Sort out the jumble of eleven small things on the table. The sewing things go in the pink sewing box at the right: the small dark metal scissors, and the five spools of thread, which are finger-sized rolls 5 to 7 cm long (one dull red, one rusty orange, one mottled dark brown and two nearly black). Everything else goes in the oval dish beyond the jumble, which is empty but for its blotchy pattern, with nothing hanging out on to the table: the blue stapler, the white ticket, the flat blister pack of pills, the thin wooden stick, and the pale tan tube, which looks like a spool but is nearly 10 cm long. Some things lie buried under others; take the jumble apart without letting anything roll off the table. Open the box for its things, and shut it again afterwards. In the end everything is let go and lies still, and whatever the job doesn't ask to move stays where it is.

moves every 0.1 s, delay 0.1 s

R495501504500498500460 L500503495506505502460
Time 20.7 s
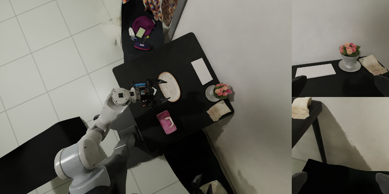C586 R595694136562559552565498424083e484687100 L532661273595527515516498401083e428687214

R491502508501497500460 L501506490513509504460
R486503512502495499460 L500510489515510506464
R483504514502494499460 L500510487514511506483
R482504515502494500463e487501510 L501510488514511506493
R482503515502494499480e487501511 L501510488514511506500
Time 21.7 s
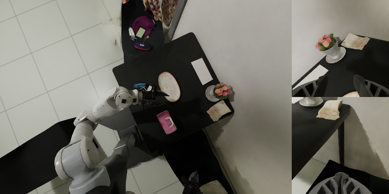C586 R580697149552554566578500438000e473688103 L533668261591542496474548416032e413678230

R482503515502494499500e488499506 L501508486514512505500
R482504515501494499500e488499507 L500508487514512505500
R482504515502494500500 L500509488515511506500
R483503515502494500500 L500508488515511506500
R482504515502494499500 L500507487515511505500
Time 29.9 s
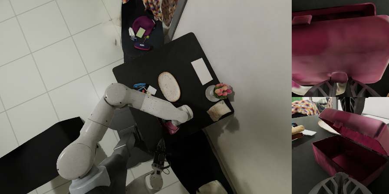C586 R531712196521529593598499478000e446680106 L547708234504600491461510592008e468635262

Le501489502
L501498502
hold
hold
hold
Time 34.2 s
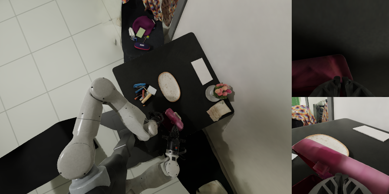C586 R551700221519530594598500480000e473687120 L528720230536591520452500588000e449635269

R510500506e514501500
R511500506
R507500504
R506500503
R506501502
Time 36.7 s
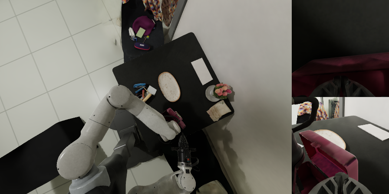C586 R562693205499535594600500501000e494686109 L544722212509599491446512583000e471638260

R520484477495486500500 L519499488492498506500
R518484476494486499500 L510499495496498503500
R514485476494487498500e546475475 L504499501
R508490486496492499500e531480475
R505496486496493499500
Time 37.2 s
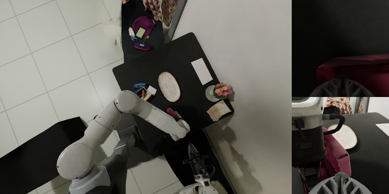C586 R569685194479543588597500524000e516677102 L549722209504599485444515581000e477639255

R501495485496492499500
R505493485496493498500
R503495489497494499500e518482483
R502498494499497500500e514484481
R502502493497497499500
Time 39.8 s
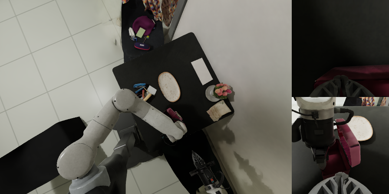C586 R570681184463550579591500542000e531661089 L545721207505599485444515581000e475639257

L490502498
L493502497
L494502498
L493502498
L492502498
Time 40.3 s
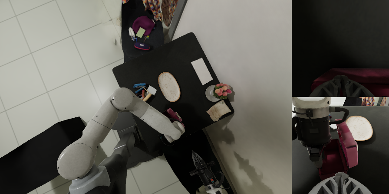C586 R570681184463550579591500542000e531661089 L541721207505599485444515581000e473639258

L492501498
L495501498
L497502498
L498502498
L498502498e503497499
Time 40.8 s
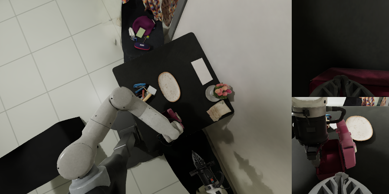C586 R570681184463550579591500542000e531661089 L540721207504599485444515581000e472639259

L498502498
hold
hold
hold
hold
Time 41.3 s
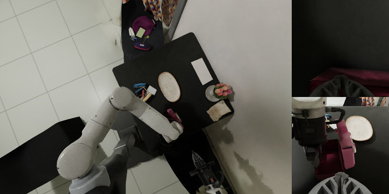C586 R570681184463550579591500542000e531661089 L540722207504599485444515581000e472638259

hold
hold
hold
L501488505501500501500
L502476510
L499474519502500500540
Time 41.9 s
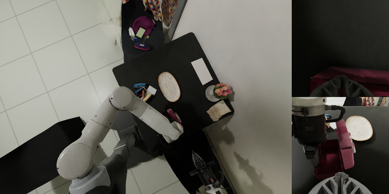C586 R570681184463550579591500542000e531661089 L540717209503599485444514581000e470636261

L491479526502500500540
L485485529502500500540
L483489529502500500540
L482491528502500500538
L482491529502500500522
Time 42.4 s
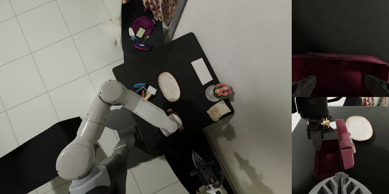C586 R570681184463550579591500542000e531661089 L532710223503599489443510582075e461630266

L482491530502500500507
L483491529e477486508
L483491529502500501500e478486507
L482491530
L482492529502500500500
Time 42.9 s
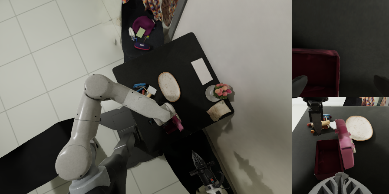C586 R570681184463550579591500542000e531661089 L523705239502600492443507582081e448625271

L482492530
L482492530502500501500
L483491530
L483491529502500500500
L483491531
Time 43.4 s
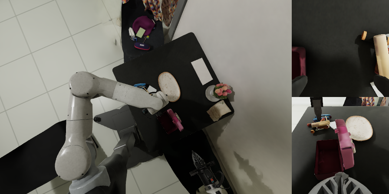C586 R570681184463550579591500542000e531661089 L513701254501600495443504582081e436622272

L483491530502500500500
L484492530
L490495519502499500500
L492495517
L491495517
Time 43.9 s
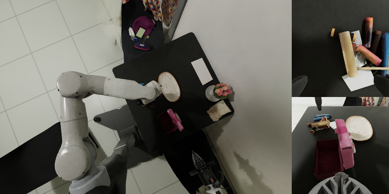C586 R570681184463550579591500542000e531661089 L507698265501600497444502582081e427620272

L490495518502499501500
L493496515
L494497511
L495497510
L496497509
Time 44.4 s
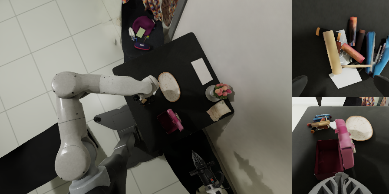C586 R570681184463550579591500542000e531661089 L503696272500600499443501582081e424619271

L496498508
L496498508
L497498508
L497498508
L498499505e498494500
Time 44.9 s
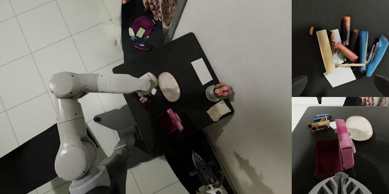C586 R570681184463550579591500542000e531661089 L501695275500600499443501582081e423619271

L499499503e499494500
L500499503
L500499502
hold
hold
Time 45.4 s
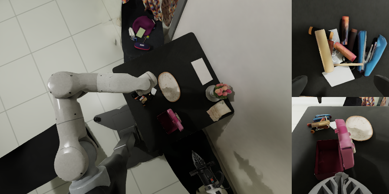C586 R570681184463550579591500542000e531661089 L501695275500600499443501582081e423618271

hold
L504510498501496500460
L508521493501492500460
L508525489500492501468
L506521492500494501487
L505517493500495500500
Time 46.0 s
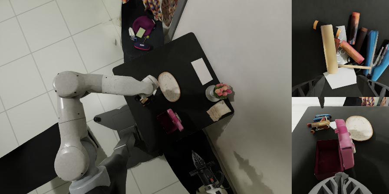C586 R570681184463550579591500542000e531661089 L504702273500600500435500576038e426619271

L504514495500495500500
L503511495499497501500
L502509496499498501500
L502508497500497500500
L501507497
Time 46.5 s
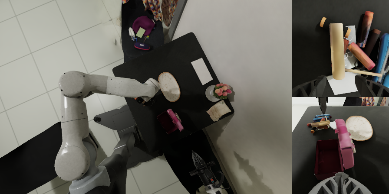C586 R570681184463550579591500542000e531661089 L507708271500600500429500570036e430620272

L501507497500498500500
L502507496
L501507497499498501500
L500505498
L499502499
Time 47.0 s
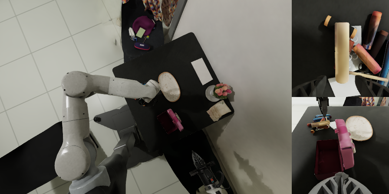C586 R570681184463550579591500542000e531661089 L508711270500600500427500568036e431621272

hold
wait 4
L495511495500501500500
L491521491
L491526491
L495527495
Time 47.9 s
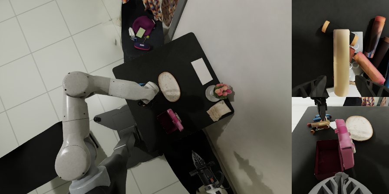C586 R570681184463550579591500542000e531661089 L505718267500600500427500569036e432622272

L498521499
L498514501
L500506501501501500464
L500502500500501500464
L501500500500500500480
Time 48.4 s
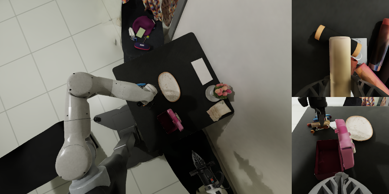C586 R570681184463550579591500542000e531661089 L505724267500600500428500569019e433624272

L500500500500500500482
L500500500500500500482
L500500500500500500482
L500494500
L500488500
L502480500
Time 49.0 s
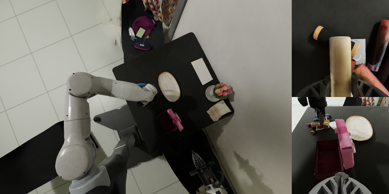C586 R570681184463550579591500542000e531661089 L504722267499600500427499569019e432623272

L502476499
L502476499
L502479499
L502488499
L502495499
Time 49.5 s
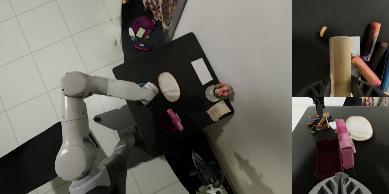C586 R570681184463550579591500542000e531661089 L504713267500600500428500569019e430621272

hold
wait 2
L510499505500503499490
L518500510501505499490
L525500517502505499490
L527500518502506499490
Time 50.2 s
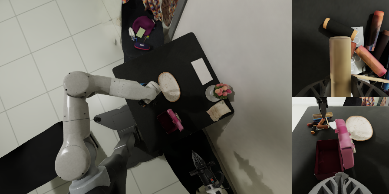C586 R570681184463550579591500542000e531661089 L511713269500600501432500574019e435621272

L529499519502506498490
L528500519502506498490
L527500519502506499490
L527501519501506500490
L527501519501506499490
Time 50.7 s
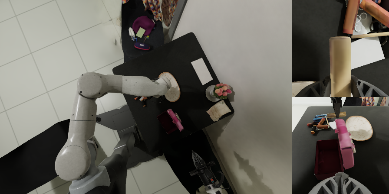C586 R570681184463550579591500542000e531661089 L526712278503600503443499582019e448622271

L526502519502505499490
L526502518502505499490
L527501518502506499490
L526503519502506499490
L526502522503507499490
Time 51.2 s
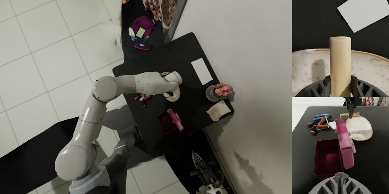C586 R570681184463550579591500542000e531661089 L541714285506600504454499589019e463623267

L520508521503507499490e536492483
L515513518503506499490
L509512513502504500490
L503513506
L500513504
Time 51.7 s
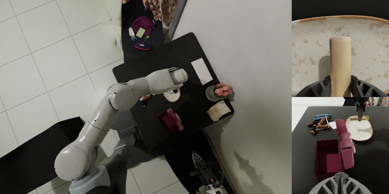C586 R570681184463550579591500542000e531661089 L548719291508599506463498593019e476621260

L499513502501501500490e509501494
L500510502e509498494
L500506503
L501504502
L500506501
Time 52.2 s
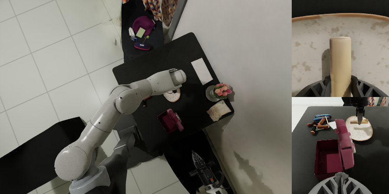C586 R570681184463550579591500542000e531661089 L548724291508599507464497593019e479623258

L500507501
L499507501
L499506501e507499495
L500503501500500500514e507497495
L501499504501500500510
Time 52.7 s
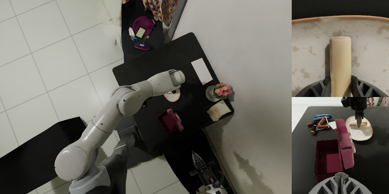C586 R570681184463550579591500542000e531661089 L548727291508600506464498593020e480624257

L501498503501500500507
hold
hold
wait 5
L500491500
L500481500
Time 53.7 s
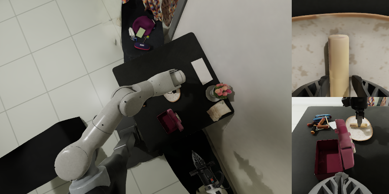C586 R570681184463550579591500542000e531661089 L548725292508599507464496593028e479621257

L498474499500494499500
L494472497501488498500
L488480493501485498500
L484488490501484497500e479475510
L477495488501484498500e477479510
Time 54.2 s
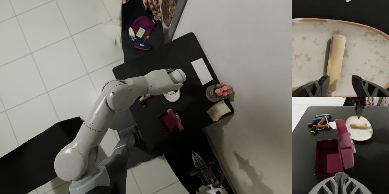C586 R570681184463550579591500542000e531661089 L543714291509599511444496582028e471611263

L472497490502483498500
L470500488501483498500
L469500486501483498500
L468500486501482498500
L468501486501483498500
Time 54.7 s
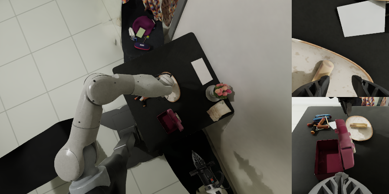C586 R570681184463550579591500542000e531661089 L528713287508598519419495558028e456605268

L469501486501483498500
L468500486501482498500
L468500487502482498500e468509506
L470501487501484498500e469511505
L482502490500491498500
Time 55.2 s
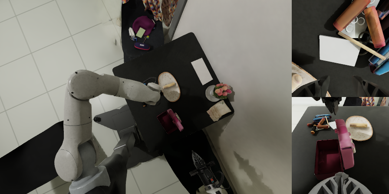C586 R570681184463550579591500542000e531661089 L511713281504597525404497529028e442606271

L485500493501492499500
L484499495501490499500
L484501493500490499500
L487500495501492499500
L489500496501494499500
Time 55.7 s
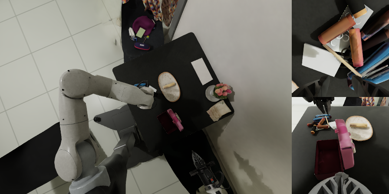C586 R570681184463550579591500542000e531661089 L504713279502596527401498515028e436608272

L491500497500495499500
L493500497500496499500
L494500498500496499500
L494500498500497500500
L494500498501496500500
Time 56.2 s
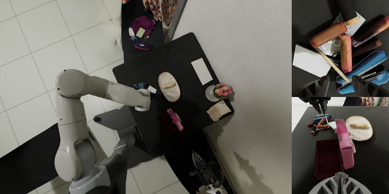C586 R570681184463550579591500542000e531661089 L499713277501596527400500506028e431610272

L494500498501496499500
L496500499e494505500
hold
hold
hold
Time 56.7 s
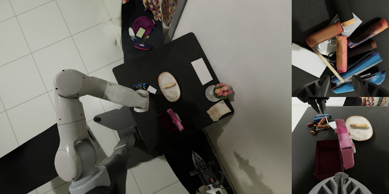C586 R570681184463550579591500542000e531661089 L498713277501596528400501503028e431611272

hold
L499513500501499501500
L499524500503498500500
L498527502
L498527503
L499520505
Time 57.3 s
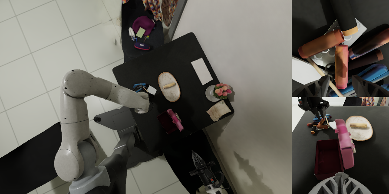C586 R570681184463550579591500542000e531661089 L498723277501595530400501502028e436612272

L499513505
L500506503500499500472
L500502502500499500472
L501500502500500500484
L501500501500500500485
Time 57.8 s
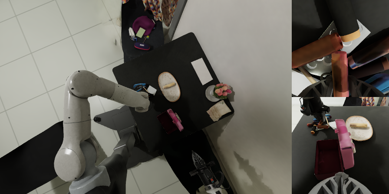C586 R570681184463550579591500542000e531661089 L498726278501595530400500501016e438613272

L501499501500500500485
L500493501
L500487501
L501478499
L501471499
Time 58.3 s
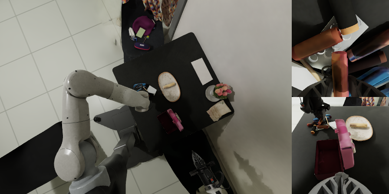C586 R570681184463550579591500542000e531661089 L497721278500595530400500501016e435613272

L502472499
L502476499e484502499
L501487498e490504499
L501497498
hold
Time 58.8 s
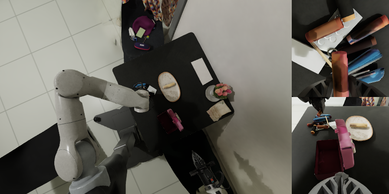C586 R570681184463550579591500542000e531661089 L498712278501595530400500501016e430611272

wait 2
L507499490499503499490
L514498480499507499490
L519498473498509498490
L520498471497510497490
L520497471497510497490
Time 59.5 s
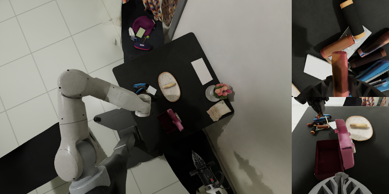C586 R570681184463550579591500542000e531661089 L505711269507596527401504513016e435611272

L520497470497510498490
L520498470498510498490
L520498471498510497490e514504500
L520498471497510497490e513506500
L520498470497511498490
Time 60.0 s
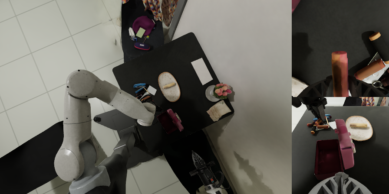C586 R570681184463550579591500542000e531661089 L515710254516596521405509530016e443610272

L521497470497511498490
L520498471497510497490
L520498472498509497490
L520498471498510498490
L520497471497510498490e517505497
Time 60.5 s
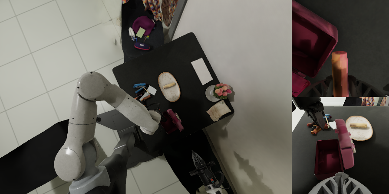C586 R570681184463550579591500542000e531661089 L526709238524596513413515547016e452610270

L520497473497509497490e515507497
L521498473498510497490
L521498473498510497490
L522499473498510497490
L522501474498510497490
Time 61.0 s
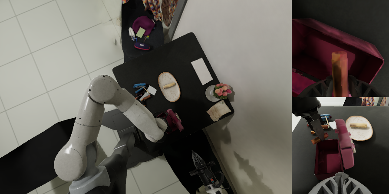C586 R570681184463550579591500542000e531661089 L537708222530595503424522562016e462613267

L522507477497511497490
L523514480497512497490e516515493
L520521488498510497490e514518494
L516523493498507498490
L510518497499505499490
